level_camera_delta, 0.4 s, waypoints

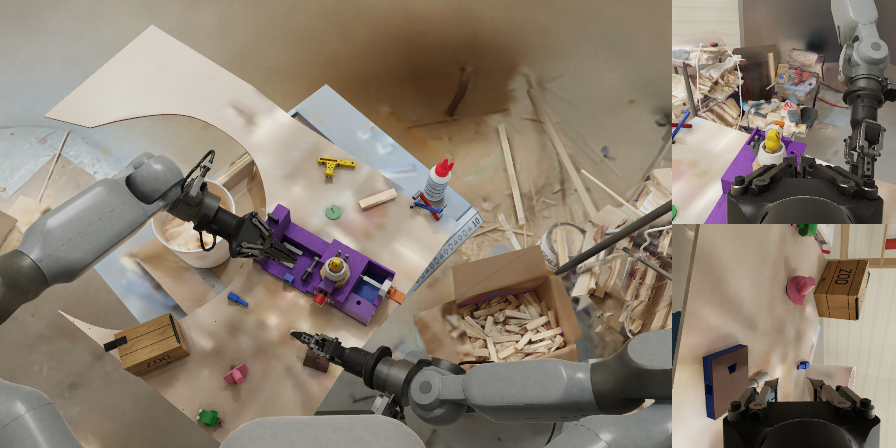R -62 1060 270, -79 44 43, -45 -89 8, 34. L -74 945 388, 83 48 -29, -29 -7 -95, 7. Camera 1113, 1 90 44, 100 -1 0

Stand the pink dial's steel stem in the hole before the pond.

R414486433488468446501 L395490467489458495499
